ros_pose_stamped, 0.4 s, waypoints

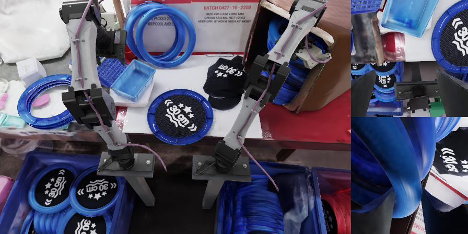R 406 -422 269, 32 -23 -92, -51 78 -37, 37. L 271 231 311, 43 -2 -90, -3 -100 1, 87. Camera -313 -55 872, 53 6 -84, 5 -100 -4
right_pose: {position: {x: 0.4058, y: -0.4218, z: 0.2691}, orientation: {x: -0.294, y: 0.935, z: -0.158, w: 0.119}}
right_gripper: {position: 0.0369}
left_pose: {position: {x: 0.2707, y: 0.2310, z: 0.3112}, orientation: {x: 0.975, y: -0.011, z: 0.223, w: 0.008}}
left_gripper: {position: 0.0870}

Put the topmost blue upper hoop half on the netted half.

right_pose: {position: {x: 0.4062, y: -0.4212, z: 0.2713}, orientation: {x: -0.294, y: 0.935, z: -0.161, w: 0.117}}
right_gripper: {position: 0.0002}
left_pose: {position: {x: 0.2707, y: 0.2310, z: 0.3113}, orientation: {x: 0.975, y: -0.011, z: 0.223, w: 0.008}}
